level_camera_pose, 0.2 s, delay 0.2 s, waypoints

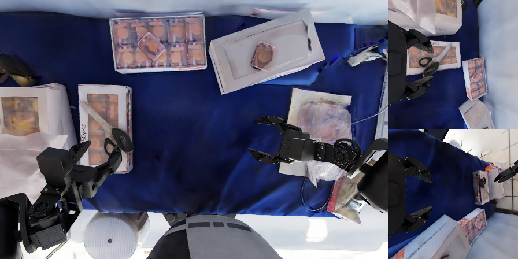R 179 682 -74, -66 74 11, 17 0 99, 80. L -258 618 -91, 8 87 49, 99 -1 -14, 75. Camera 783, 0 100 -8, 100 0 0
R545670232434574511517500599080 L436654227508587549599499486075

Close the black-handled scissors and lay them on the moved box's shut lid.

L435655227507587550599500486075
